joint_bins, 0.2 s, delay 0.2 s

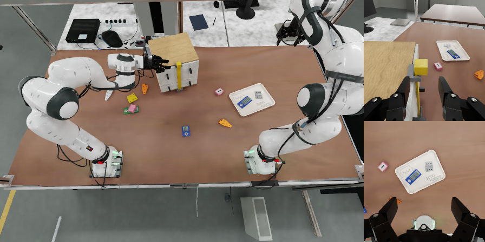R joints 0 -7 -6 -94 0 86 0, 501 -577 484, -3 0 -100, -10 -100 0, 88. L joints -33 0 0 -128 -102 141 121, 507 90 341, 26 -89 -38, -96 -29 2, 46. Camera -274 -8 1192, 41 1 -91, -1 -100 -2

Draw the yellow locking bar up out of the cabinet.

128 128 128 128 128 128 128 255 127 131 128 130 125 128 130 133
